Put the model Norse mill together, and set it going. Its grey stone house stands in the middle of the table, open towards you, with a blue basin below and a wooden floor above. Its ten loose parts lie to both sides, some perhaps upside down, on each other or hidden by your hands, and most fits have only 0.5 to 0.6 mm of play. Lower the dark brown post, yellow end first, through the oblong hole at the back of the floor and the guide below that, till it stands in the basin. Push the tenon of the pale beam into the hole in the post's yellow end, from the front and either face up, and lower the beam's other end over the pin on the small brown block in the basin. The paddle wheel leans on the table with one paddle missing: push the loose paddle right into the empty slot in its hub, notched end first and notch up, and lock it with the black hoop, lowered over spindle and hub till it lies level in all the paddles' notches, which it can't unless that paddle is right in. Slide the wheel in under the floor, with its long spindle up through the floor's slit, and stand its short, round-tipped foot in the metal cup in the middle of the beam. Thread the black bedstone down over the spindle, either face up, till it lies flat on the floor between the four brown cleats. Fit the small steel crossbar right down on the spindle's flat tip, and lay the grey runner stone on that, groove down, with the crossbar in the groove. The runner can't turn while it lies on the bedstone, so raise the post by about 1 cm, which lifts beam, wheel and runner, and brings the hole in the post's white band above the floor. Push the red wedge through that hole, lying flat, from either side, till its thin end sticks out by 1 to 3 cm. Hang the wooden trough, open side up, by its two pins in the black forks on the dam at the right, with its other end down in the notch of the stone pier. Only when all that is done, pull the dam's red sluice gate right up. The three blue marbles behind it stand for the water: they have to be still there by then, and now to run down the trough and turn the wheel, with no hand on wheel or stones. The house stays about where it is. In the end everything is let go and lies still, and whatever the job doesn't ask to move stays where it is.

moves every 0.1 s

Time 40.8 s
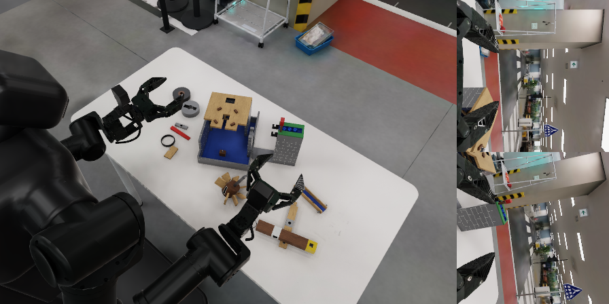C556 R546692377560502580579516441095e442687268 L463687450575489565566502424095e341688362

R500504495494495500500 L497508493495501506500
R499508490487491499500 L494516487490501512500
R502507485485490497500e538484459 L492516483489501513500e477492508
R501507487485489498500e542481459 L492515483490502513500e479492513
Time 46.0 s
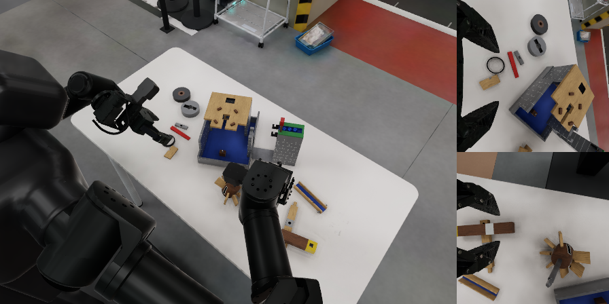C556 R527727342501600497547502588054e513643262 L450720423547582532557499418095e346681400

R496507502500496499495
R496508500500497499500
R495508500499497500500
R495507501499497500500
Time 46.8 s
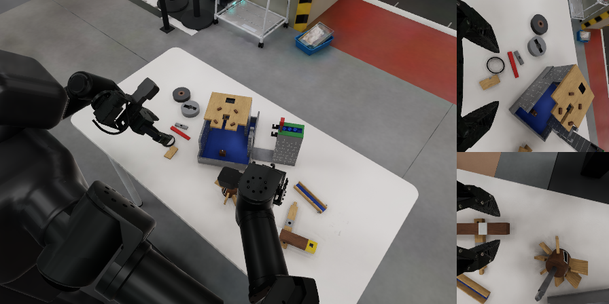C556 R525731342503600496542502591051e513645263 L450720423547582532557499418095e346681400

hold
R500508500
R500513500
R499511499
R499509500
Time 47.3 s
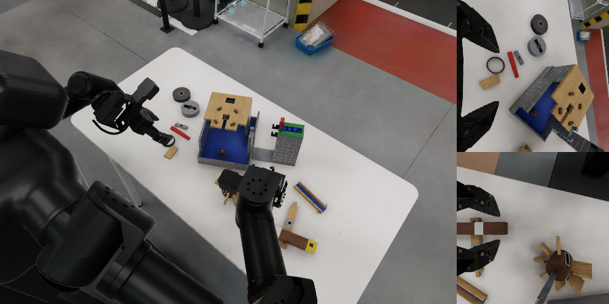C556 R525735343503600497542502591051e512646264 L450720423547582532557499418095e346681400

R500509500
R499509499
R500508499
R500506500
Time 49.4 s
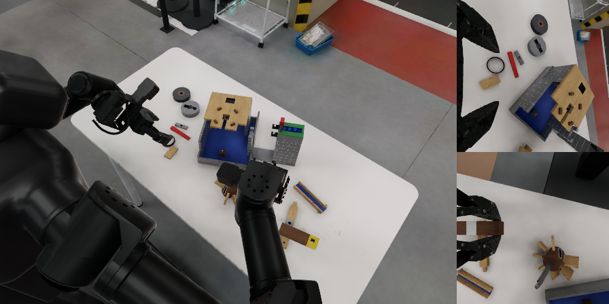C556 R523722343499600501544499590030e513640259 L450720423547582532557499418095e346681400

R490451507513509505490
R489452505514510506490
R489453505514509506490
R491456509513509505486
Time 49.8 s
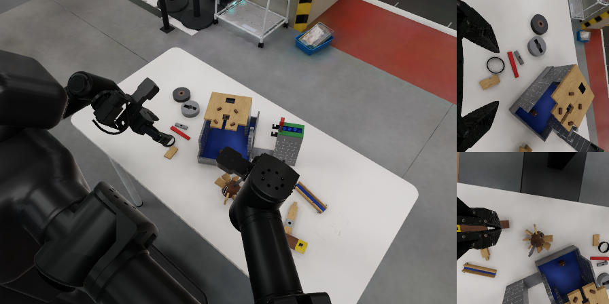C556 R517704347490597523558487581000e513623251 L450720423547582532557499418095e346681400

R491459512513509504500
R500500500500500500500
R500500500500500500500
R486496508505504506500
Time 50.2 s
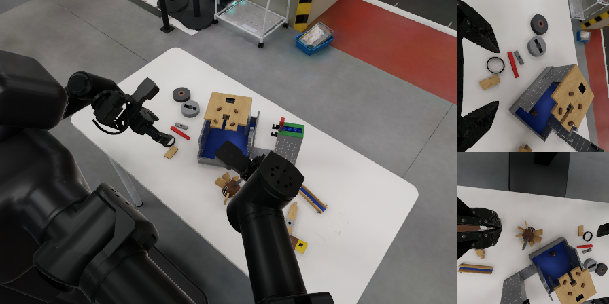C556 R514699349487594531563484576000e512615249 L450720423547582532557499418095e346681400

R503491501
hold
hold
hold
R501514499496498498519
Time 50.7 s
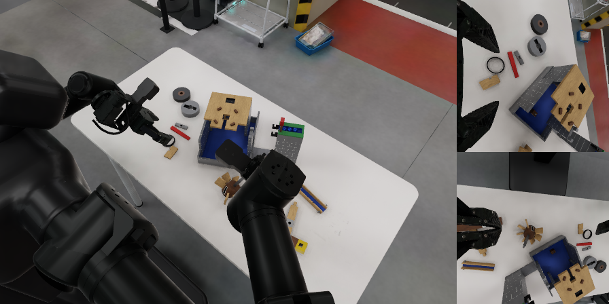C556 R515699349489595530562483577001e512615249 L450720423547582532557499418095e346681400

R504529497492496496519
R498537499491495498515
R497525500494497499506
R498524501495498499521
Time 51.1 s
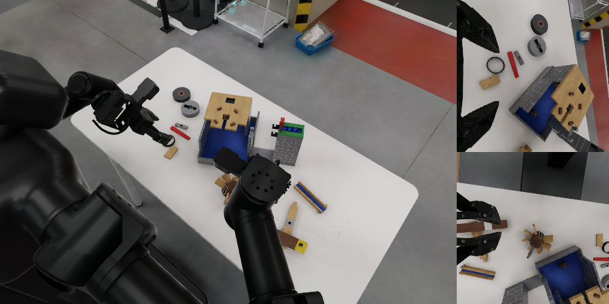C556 R517710348493598518557489582020e512633254 L450720423547582532557499418095e346681400

R505530497492497496520
R500536496490496497514
R499525499493497498505
R499520500496498499515
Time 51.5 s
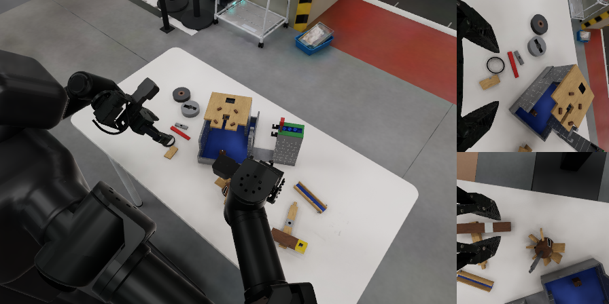C556 R518721346498600507553495585038e512643259 L450720423547582532557499418095e346681400

R502519500497498499514
R500519498496498499510
R500514499497499499500
R499511500498499500500
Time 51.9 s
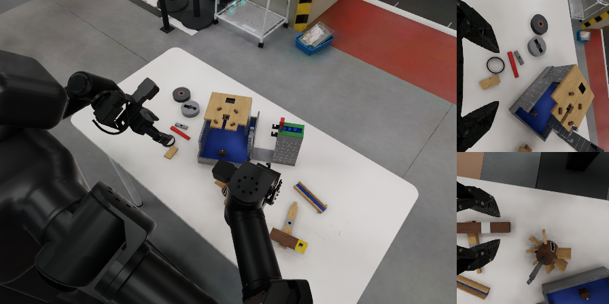C556 R519728346499600503551498586049e511647262 L450720423547582532557499418095e346681400

R501509499498499499500
R500509499
R499508499498499500500
R501508499
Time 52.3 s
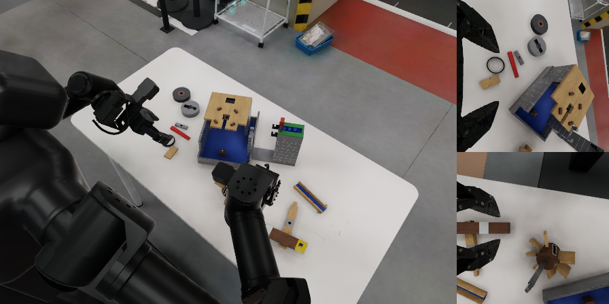C556 R519731345500600501549499587049e511649263 L450720423547582532557499418095e346681400

R501508500498500499500
R500505500
R498502501
hold
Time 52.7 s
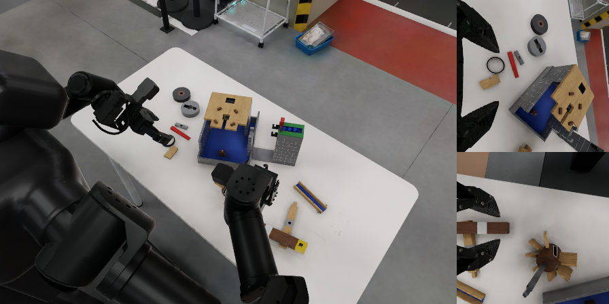C556 R519733345501600499549500587049e511650264 L450720423547582532557499418095e346681400

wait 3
R500508499
R500513499
R499512499
R499510500501499500500
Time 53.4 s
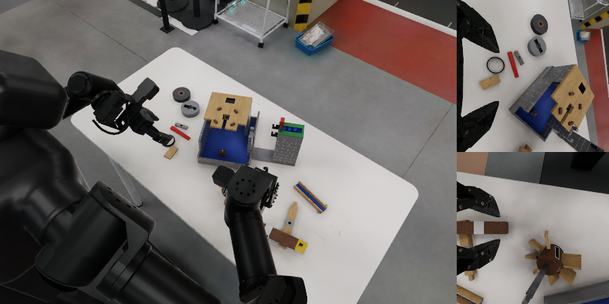C556 R520736346501600500550500587049e510651265 L450720423547582532557499418095e346681400

R500509500
R499509498
R499509499
R498507499
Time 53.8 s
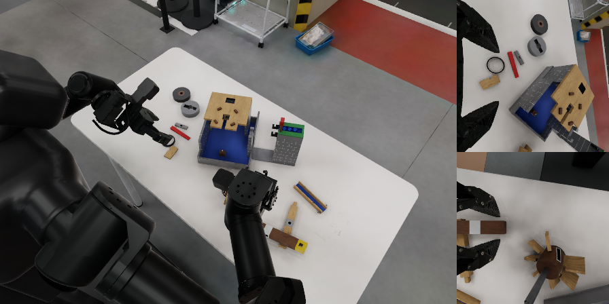C556 R520740345501600500549499587049e510652265 L450720423547582532557499418095e346681400

R499507499
R499508500
R499505500500500500460
R499502500500500500460
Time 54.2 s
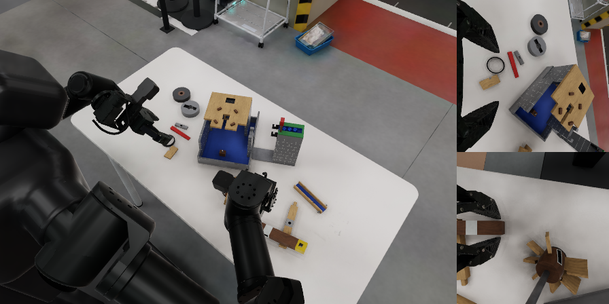C556 R520742345501600500549499587035e509653265 L450720423547582532557499418095e346681400

R500501500500500500460
R499501500500500500471
R499501500500500500471
R499501499500500500471
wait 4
R499486500
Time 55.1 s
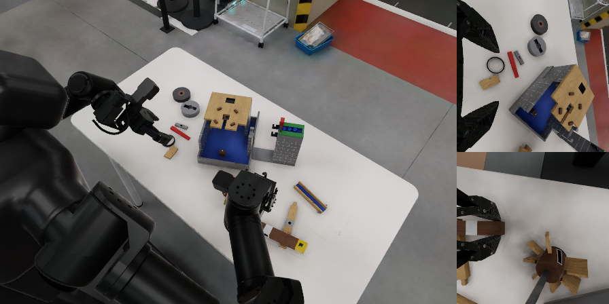C556 R519741345501600500549499587030e509652264 L450720423547582532557499418095e346681400

R499472500
R493462499507503502490
R485460496513506504490
R479461488514507505490
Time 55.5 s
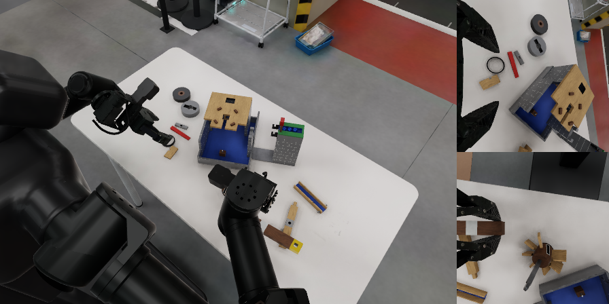C556 R513727345496599513555492583030e510641256 L450720423547582532557499418095e346681400

R477461486514508506490
R482465487512506505490
R492477492506503501490
R490475492507504501490
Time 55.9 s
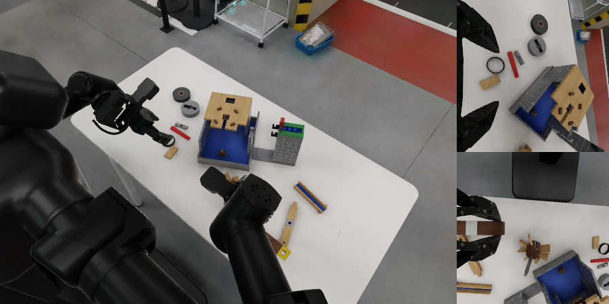C556 R505715342490595531564482575030e511613249 L450720423547582532557499418095e346681400

R481469503512507505490
R489466502511507504490
R487467518513507505490
R490469525513508505490
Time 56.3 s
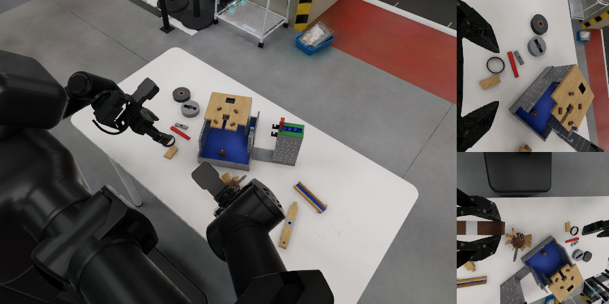C556 R498702348487586549574475563030e508594248 L450720423547582532557499418095e346681400

R489469538514507506490
R491471543514507506490
R492473543513505505490
R492477536511504504490
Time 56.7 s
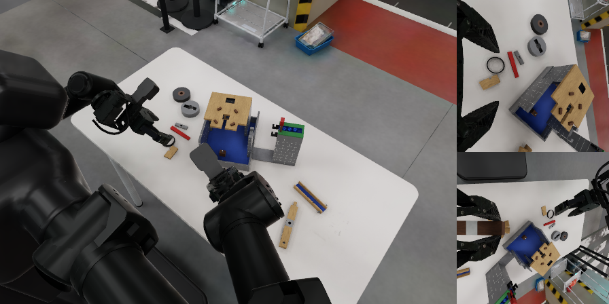C556 R495692364486575565582471550030e509600247 L450720423547582532557499418095e346681400

R494478534510505504490
R495486520506502503490
R495485521507502502490
R496482528508504503490
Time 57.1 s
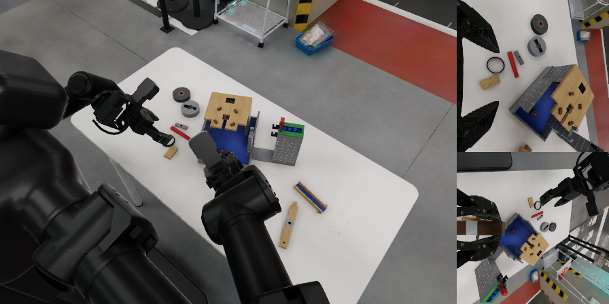C556 R494686373487567573586470542030e511608248 L450720423547582532557499418095e346681400

R493478534510504504490
R495484522507502503490
R495485521507503503490
R497481528508505503490
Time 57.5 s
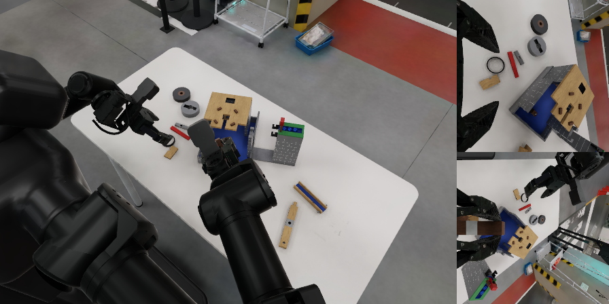C556 R492681383489559580589470534030e512620250 L450720423547582532557499418095e346681400

R493477533510504505490
R494482522507502503490
R496485521507503502490
R496480528509504503490
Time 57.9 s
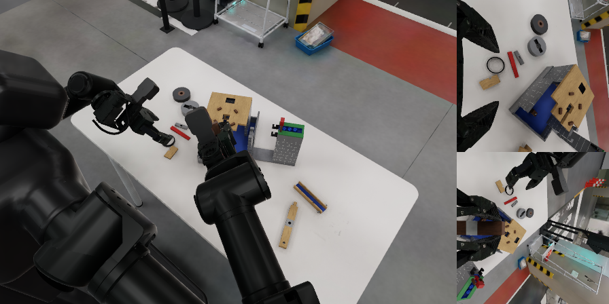C556 R491675392491551586592471527030e513633254 L450720423547582532557499418095e346681400

R493478532510504505490
R495486520506503503490
R495487521506503503490
R497483528509504504490
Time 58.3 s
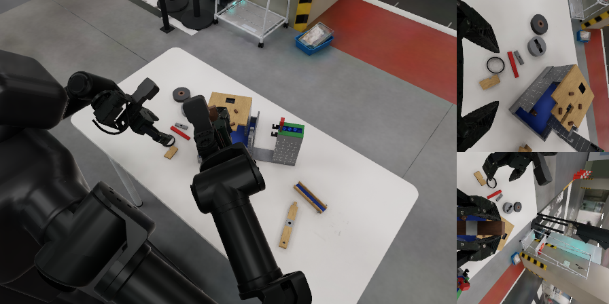C556 R489668404494540592595473518030e512646263 L450720423547582532557499418095e346681400

R495480532510504505490
R498483533510505505490
R500484534511505505490
R500487530510505505490
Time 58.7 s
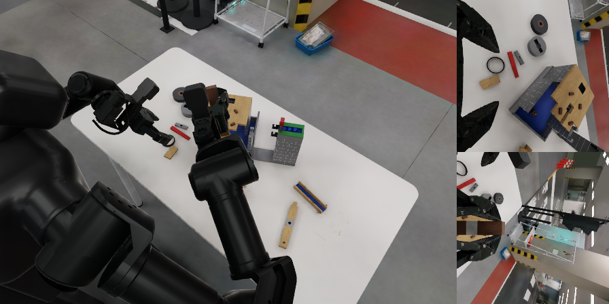C556 R489662417499526597597478507030e508659273 L450720423547582532557499418095e346681400

R504490530510505505490
R507491533511505506490
R507495529509505505490
R508497529510505505490
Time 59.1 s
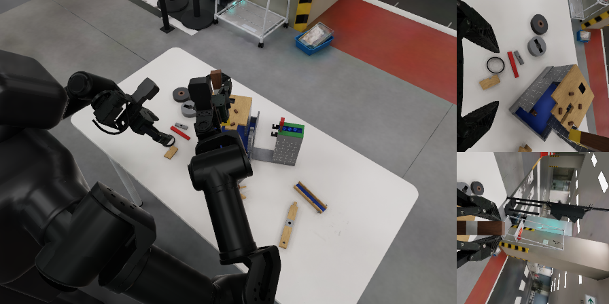C556 R493659429506511599599483496030e502668282 L450720423547582532557499418095e346681400

R511496532511505506490
R510501528509505506490
R510499526509505505490
R510499525508504505490
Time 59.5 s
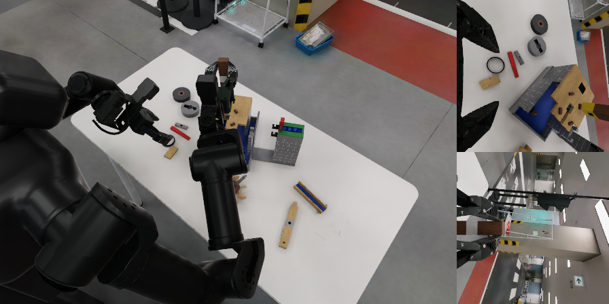C556 R498658441513498599599492487030e495675291 L450720423547582532557499418095e346681400

R509500522507503504490
R507498518506503503490
R504498512504502502490
R503501508503501501490
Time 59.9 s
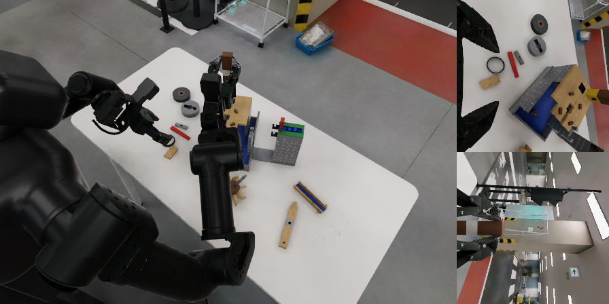C556 R501658447517491598598497483030e491678297 L450720423547582532557499418095e346681400

R503504506502501501490
R502506505502501501490
R501504504
R501506504501501501490
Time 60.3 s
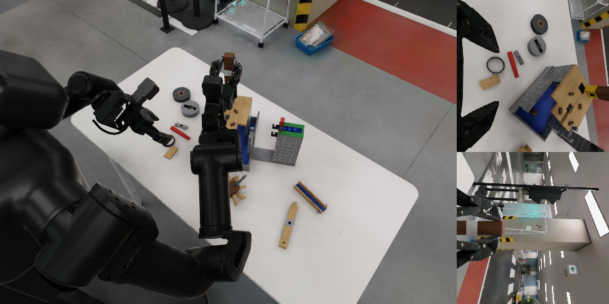C556 R502661449519489598598498481030e489679299 L450720423547582532557499418095e346681400

R501504504
R501504504502500501490
R501502503
hold
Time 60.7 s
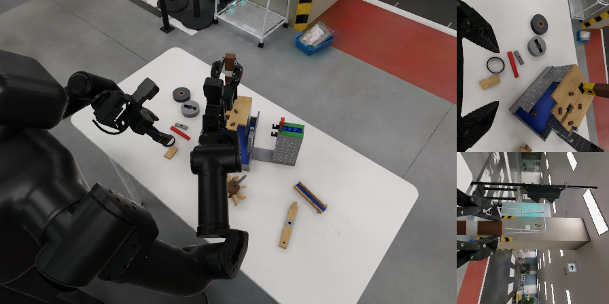C556 R503663450519488597598499480030e487680300 L450720423547582532557499418095e346681400

hold
R500497500
R500498500
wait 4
R500499499499501499490
R500500499
R500502499
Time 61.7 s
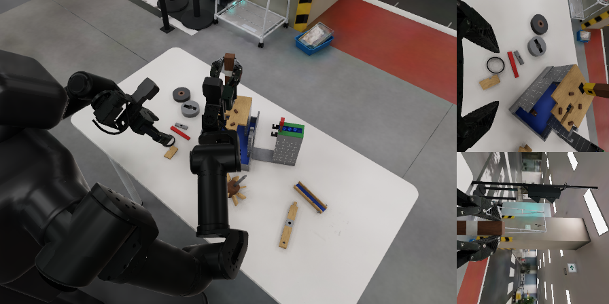C556 R502662450520488597598499480030e487680300 L450720423547582532557499418095e346681400

R500506499
R500508499
R499507500
R499504500
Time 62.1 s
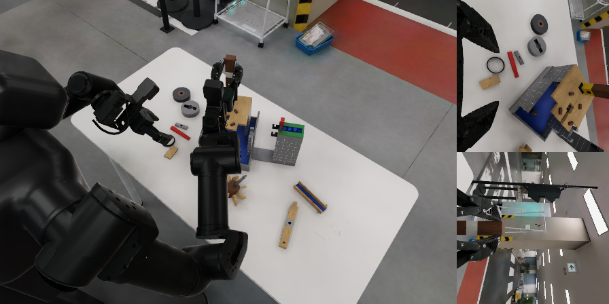C556 R503664450520488597598498480030e487680300 L450720423547582532557499418095e346681400

R498504500
R498503500
R498504500
R498503501
